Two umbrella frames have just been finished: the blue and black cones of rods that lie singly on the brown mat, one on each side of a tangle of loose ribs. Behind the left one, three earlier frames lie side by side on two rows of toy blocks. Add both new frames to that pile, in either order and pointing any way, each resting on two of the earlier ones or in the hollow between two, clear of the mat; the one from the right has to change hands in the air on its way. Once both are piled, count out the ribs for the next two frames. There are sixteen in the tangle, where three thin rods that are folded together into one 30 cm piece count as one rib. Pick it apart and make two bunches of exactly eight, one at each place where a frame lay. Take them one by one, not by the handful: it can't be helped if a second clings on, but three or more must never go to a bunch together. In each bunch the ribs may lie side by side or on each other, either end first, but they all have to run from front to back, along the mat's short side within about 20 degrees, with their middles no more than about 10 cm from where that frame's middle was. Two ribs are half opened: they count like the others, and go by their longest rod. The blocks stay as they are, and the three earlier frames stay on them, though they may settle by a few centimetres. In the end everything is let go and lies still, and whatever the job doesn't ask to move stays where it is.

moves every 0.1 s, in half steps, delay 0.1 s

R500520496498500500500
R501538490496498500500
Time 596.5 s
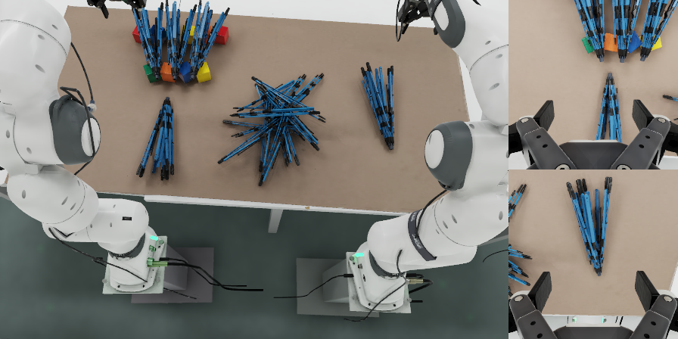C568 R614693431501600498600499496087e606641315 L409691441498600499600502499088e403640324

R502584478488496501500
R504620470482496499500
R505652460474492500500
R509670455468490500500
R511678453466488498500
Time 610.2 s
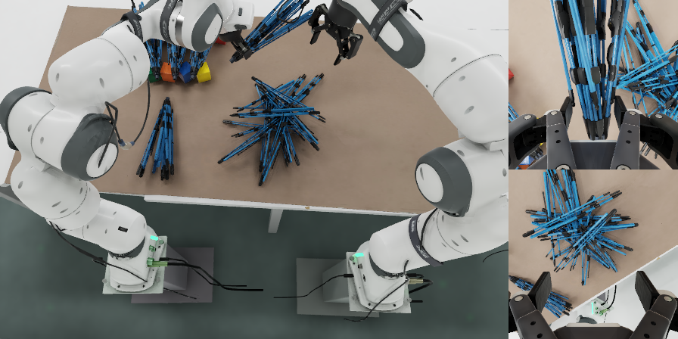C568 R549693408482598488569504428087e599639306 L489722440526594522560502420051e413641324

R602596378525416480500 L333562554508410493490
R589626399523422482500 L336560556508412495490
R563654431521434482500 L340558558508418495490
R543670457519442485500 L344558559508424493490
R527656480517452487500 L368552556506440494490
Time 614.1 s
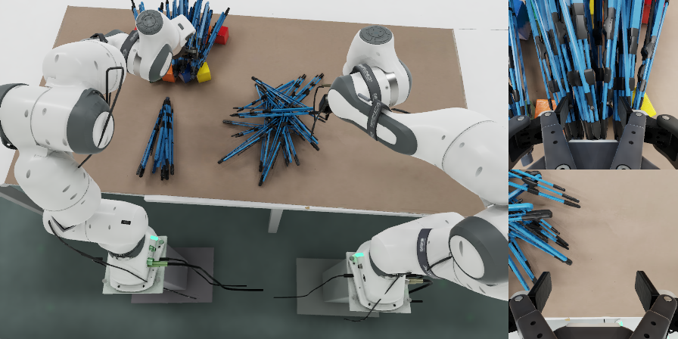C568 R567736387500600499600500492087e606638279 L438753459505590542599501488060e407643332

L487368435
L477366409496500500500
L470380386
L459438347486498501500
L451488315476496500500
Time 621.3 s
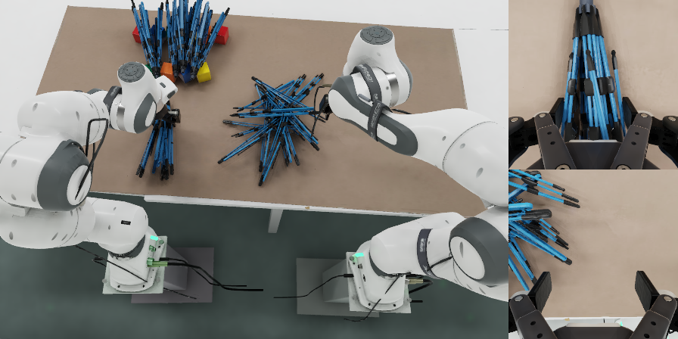C568 R567736387500600500600500492087e607638279 L422773402500599511600500497067e404638304

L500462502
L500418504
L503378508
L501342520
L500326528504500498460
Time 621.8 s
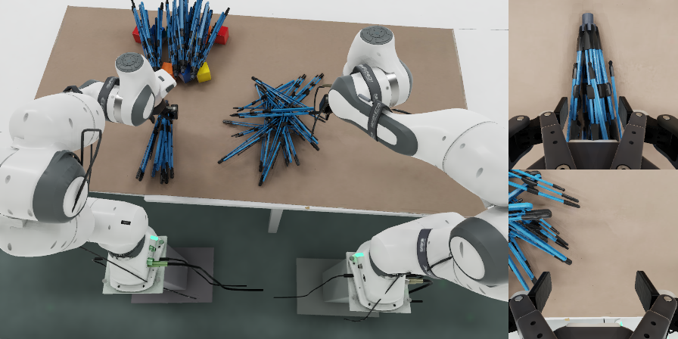C568 R567736387500600500600500492087e607638279 L422764402499600508600501497057e403638298

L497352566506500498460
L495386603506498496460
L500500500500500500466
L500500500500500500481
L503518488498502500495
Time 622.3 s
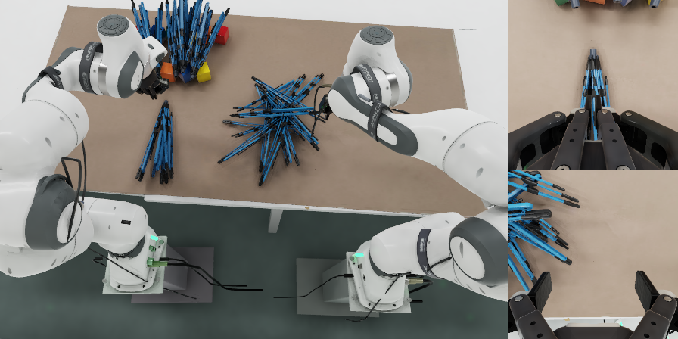C568 R567736387500600500600500492087e607638279 L421740408499599512600501500004e402639288

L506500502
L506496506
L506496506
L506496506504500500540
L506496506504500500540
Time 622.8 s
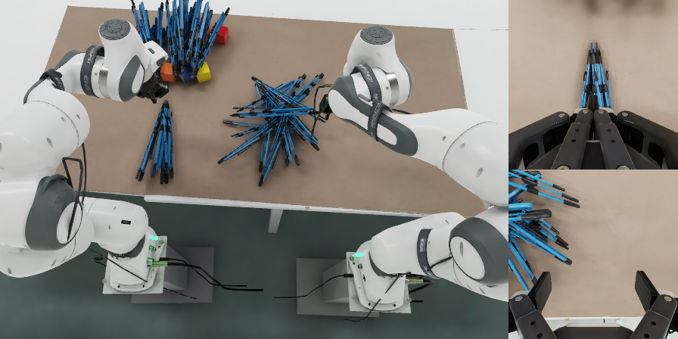C568 R567736387500600500600500492087e607638279 L421742407499599511600501500001e402639288

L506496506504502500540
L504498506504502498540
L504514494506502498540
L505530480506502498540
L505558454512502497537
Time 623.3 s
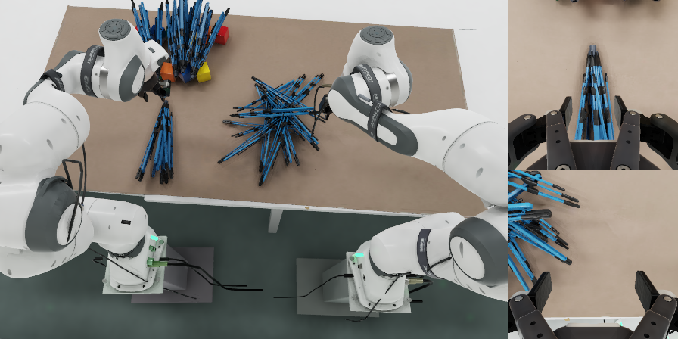C568 R567736387500600500600500492087e607638279 L422742408499599513600501500057e402639287

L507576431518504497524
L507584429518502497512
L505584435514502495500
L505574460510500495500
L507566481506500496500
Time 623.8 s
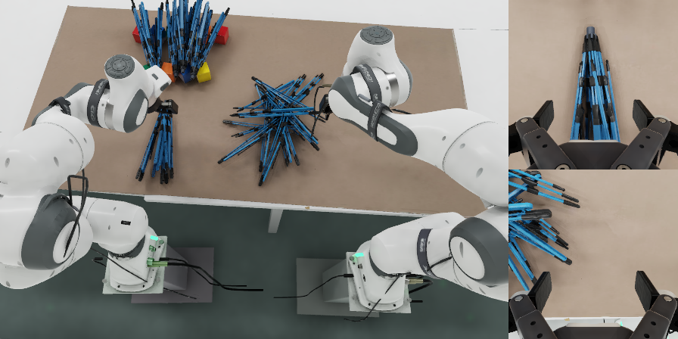C568 R567736387500600500600500492087e607638279 L422755399499598521600501498088e401641282

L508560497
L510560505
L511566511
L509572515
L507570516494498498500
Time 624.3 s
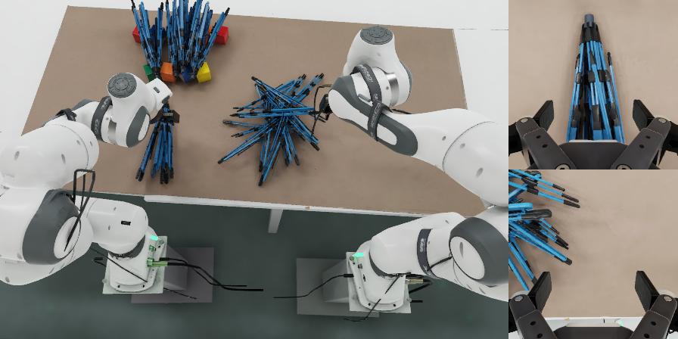C568 R567736387500600500600500492087e607638279 L422763398501597525600500497088e402640285

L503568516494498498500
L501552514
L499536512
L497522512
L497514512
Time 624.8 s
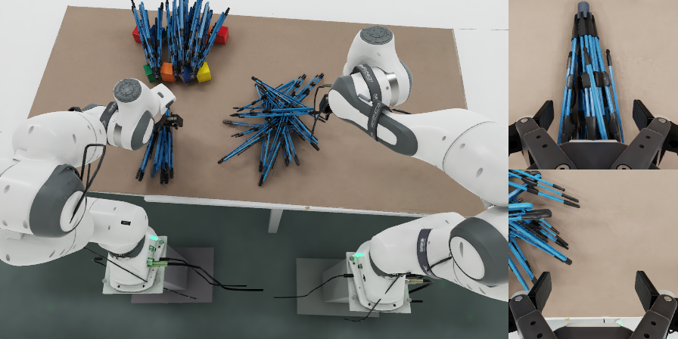C568 R567736387500600500600500492087e607638279 L423771399501597523600499497088e403638294

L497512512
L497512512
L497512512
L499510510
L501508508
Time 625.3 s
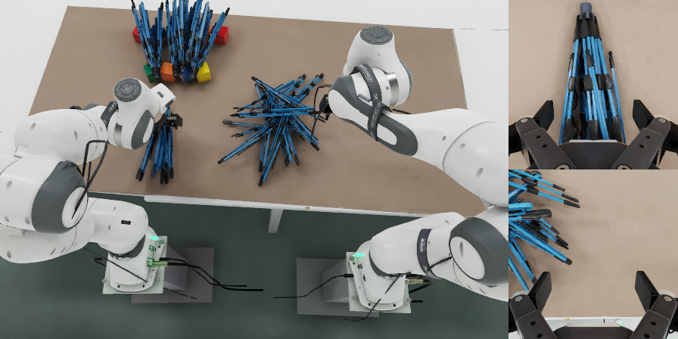C568 R567736387500600500600500492087e607638279 L422772400501597523600499498088e404638296

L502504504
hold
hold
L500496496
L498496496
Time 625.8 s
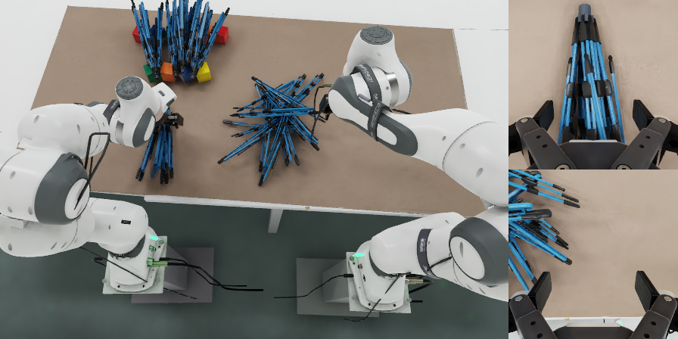C568 R567736387500600500600500492087e607638279 L423773401501598522600499498088e404638299

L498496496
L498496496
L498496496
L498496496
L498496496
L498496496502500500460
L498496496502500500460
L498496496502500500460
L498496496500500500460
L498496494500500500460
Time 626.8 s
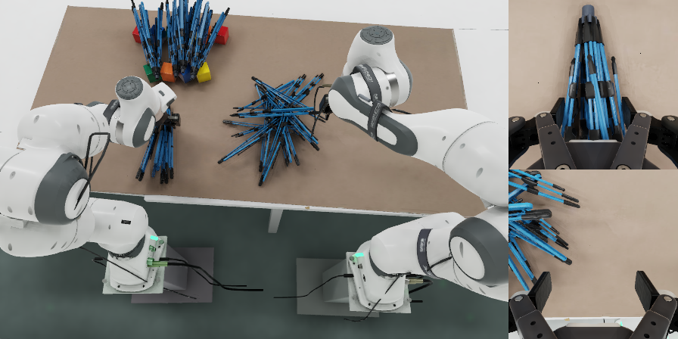C568 R567736387500600500600500492087e607638279 L423773401501598522600499498066e404638299

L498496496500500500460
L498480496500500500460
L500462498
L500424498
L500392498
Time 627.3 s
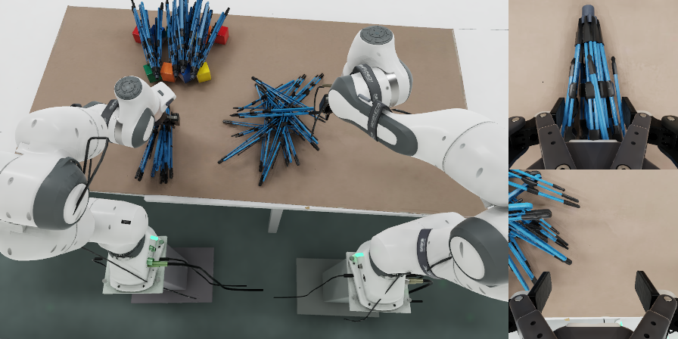C568 R567736387500600500600500492087e607638279 L422771400501597523600500498066e403638295

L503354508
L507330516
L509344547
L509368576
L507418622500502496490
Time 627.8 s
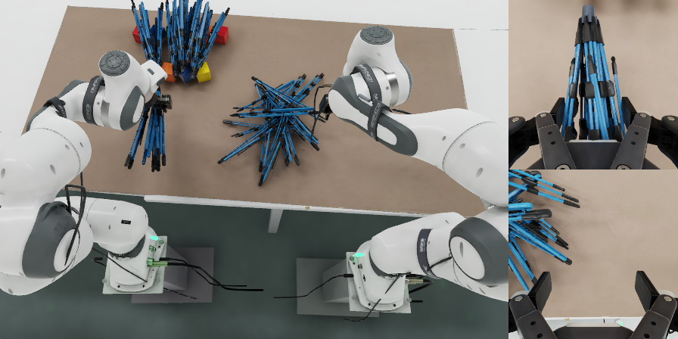C568 R567736387500600500600500492087e607638279 L420745403499597525600501501066e401641279

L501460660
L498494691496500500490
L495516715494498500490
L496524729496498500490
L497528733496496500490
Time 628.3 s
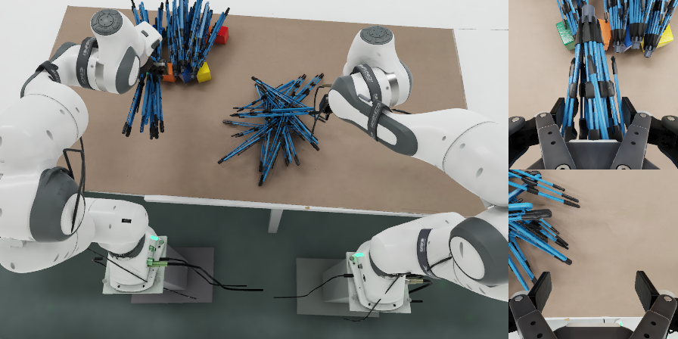C568 R567736387500600500600500492087e607638279 L419733427499596530600500503066e403639294

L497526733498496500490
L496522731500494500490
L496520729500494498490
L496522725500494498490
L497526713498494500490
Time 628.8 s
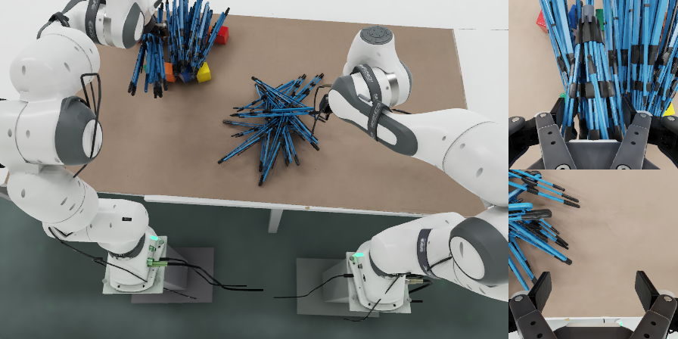C568 R567736387500600500600500492087e607638279 L416731463498594533600500506066e404641327

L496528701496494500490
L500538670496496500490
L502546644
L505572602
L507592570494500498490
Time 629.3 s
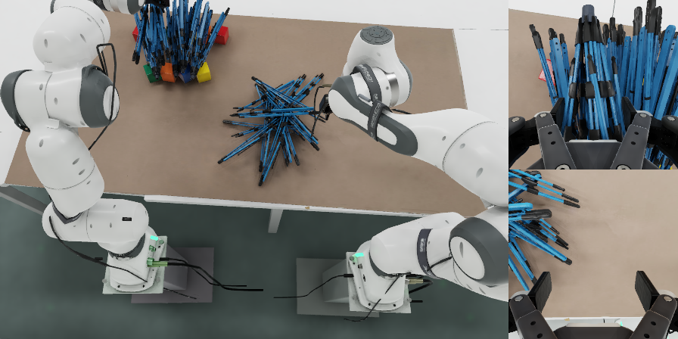C568 R567736387500600500600500492087e607638279 L414730491497594535600500509066e404652350

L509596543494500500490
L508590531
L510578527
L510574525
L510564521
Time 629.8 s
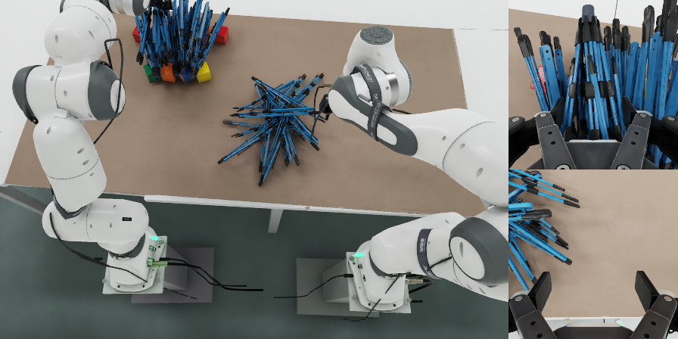C568 R567736387500600500600500492087e607638279 L414739496497594533600500509066e404657357

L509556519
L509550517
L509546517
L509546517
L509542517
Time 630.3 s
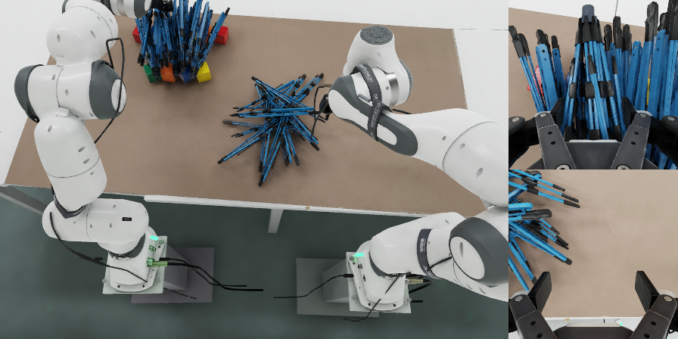C568 R567736387500600500600500492087e607638279 L414742496497594533600500509066e404658358

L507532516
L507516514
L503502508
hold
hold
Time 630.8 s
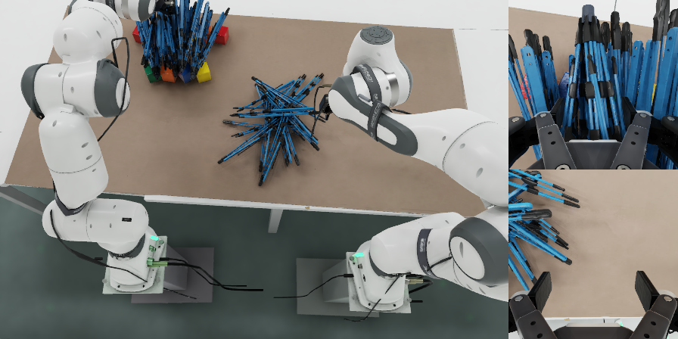C568 R567736387500600500600500492087e607638279 L415747499497594533600500509066e405661361

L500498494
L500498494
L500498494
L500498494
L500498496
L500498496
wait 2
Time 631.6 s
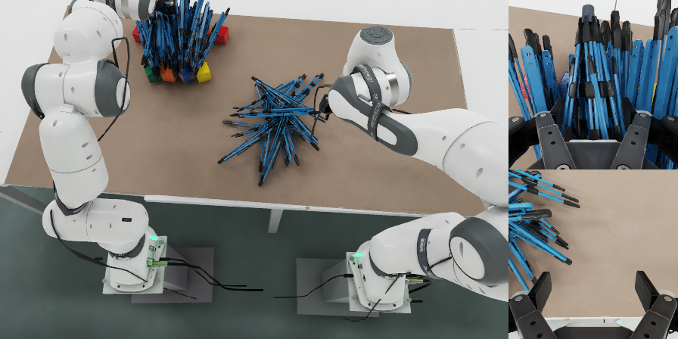C568 R567736387500600500600500492087e607638279 L415747498497594533600501509066e405661361

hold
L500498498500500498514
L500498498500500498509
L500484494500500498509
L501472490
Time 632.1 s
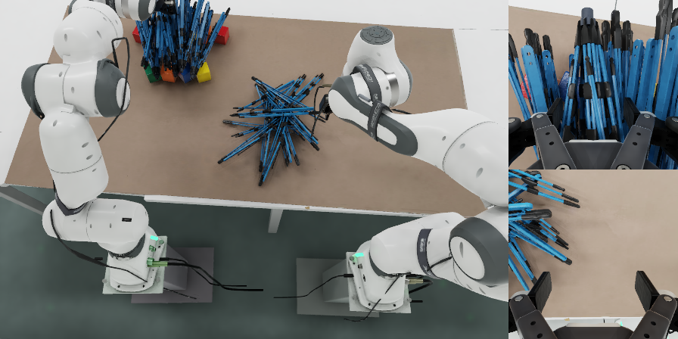C568 R567736387500600500600500492087e607638279 L415747499496594533600501509073e405661361

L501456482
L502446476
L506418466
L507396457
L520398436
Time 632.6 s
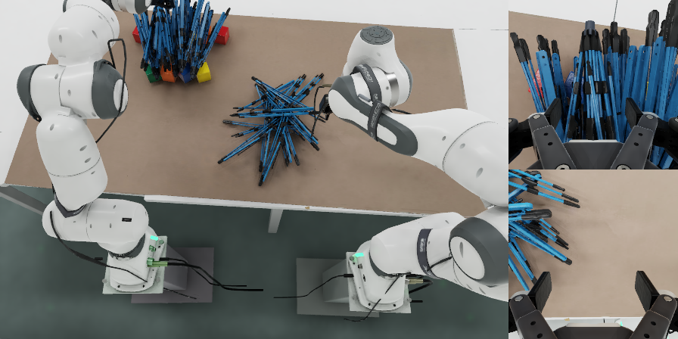C568 R567736387500600500600500492087e607638279 L415737497496594533600501510074e405658357

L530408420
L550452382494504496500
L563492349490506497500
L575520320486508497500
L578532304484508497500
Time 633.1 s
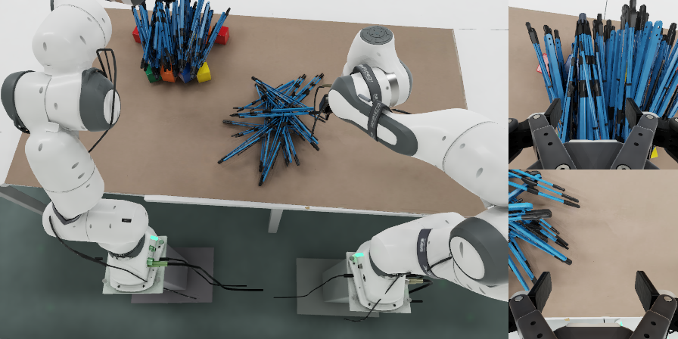C568 R567736387500600500600500492087e607638279 L421723483496595531600502508074e406649345

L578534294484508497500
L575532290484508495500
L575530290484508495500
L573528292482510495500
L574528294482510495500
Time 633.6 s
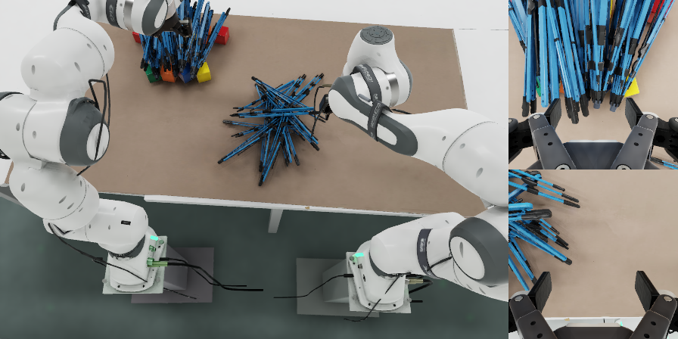C568 R567736387500600500600500492087e607638279 L436727451497598520600502502074e407641324

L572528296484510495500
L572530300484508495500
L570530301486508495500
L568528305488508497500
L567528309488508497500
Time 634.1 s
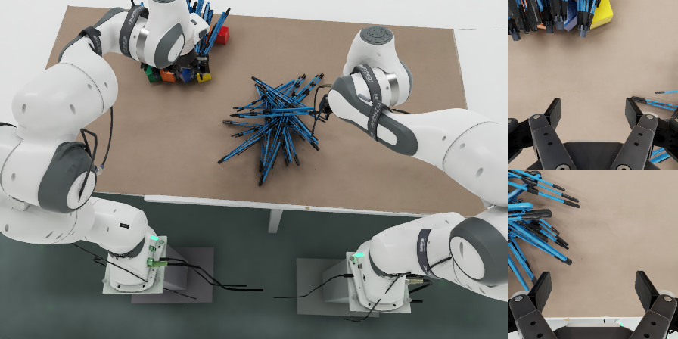C568 R567736387500600500600500492087e607638279 L452731417499600508600501496074e406638305

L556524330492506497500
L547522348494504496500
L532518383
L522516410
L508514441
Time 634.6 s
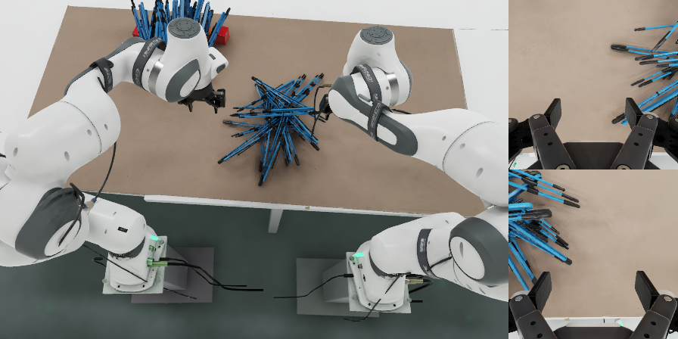C568 R567736387500600500600500492087e607638279 L463734391499600502600501492074e403639290

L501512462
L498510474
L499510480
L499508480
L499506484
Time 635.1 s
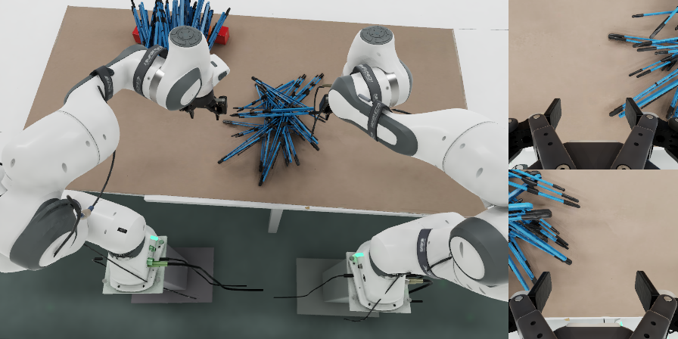C568 R567736387500600500600500492087e607638279 L464735387499600501600501492074e402639287

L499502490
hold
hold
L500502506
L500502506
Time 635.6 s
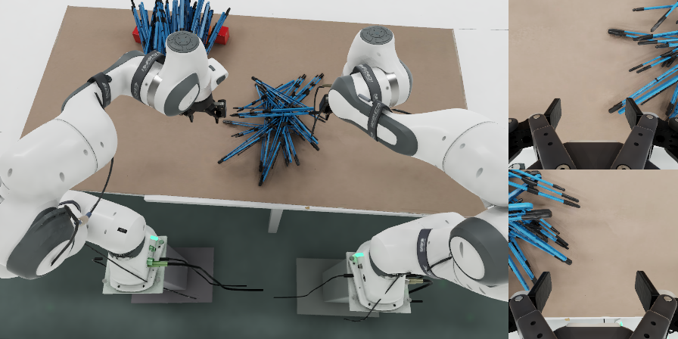C568 R567736387500600500600500492087e607638279 L464735384500600502600500493074e401640284

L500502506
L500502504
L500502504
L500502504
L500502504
